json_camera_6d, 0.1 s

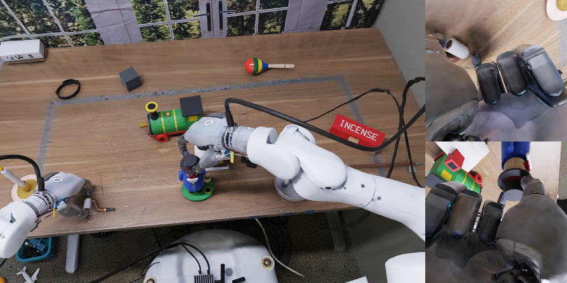R -50 50 775, -22 58 79, 49 76 -42, 29, tips -45 -150 226, -43 -190 227, -17 -148 123, 4 -150 118, 19 -160 112. L -361 175 901, -6 54 84, -13 -84 53, 45, tips -73 132 225, -73 189 225, -34 144 125, -13 145 122, 3 153 113. Camera 879, 0 -50 -86
{"right": {"position": [-0.050, 0.050, 0.775], "rotation": [0.840, -0.296, 0.454, 0.494, 0.762, -0.419], "gripper": 0.029, "thumb": [-0.045, -0.150, 0.226], "index": [-0.043, -0.190, 0.227], "middle": [-0.017, -0.148, 0.123], "ring": [0.004, -0.150, 0.118], "little": [0.019, -0.160, 0.112]}, "left": {"position": [-0.361, 0.175, 0.901], "rotation": [-0.990, 0.079, -0.117, -0.130, -0.838, 0.530], "gripper": 0.045, "thumb": [-0.073, 0.132, 0.225], "index": [-0.073, 0.189, 0.225], "middle": [-0.034, 0.144, 0.125], "ring": [-0.013, 0.145, 0.122], "little": [0.003, 0.153, 0.113]}}

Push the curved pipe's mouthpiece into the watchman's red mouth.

{"right": {"position": [-0.050, 0.050, 0.774], "rotation": [0.840, -0.296, 0.454, 0.495, 0.761, -0.419], "gripper": 0.000, "thumb": [-0.045, -0.150, 0.226], "index": [-0.043, -0.190, 0.227], "middle": [-0.017, -0.148, 0.123], "ring": [0.004, -0.150, 0.118], "little": [0.019, -0.160, 0.112]}, "left": {"position": [-0.361, 0.176, 0.901], "rotation": [-0.990, 0.079, -0.117, -0.130, -0.837, 0.532], "gripper": 0.003, "thumb": [-0.068, 0.142, 0.223], "index": [-0.069, 0.180, 0.224], "middle": [-0.034, 0.144, 0.125], "ring": [-0.013, 0.145, 0.122], "little": [0.003, 0.153, 0.113]}}
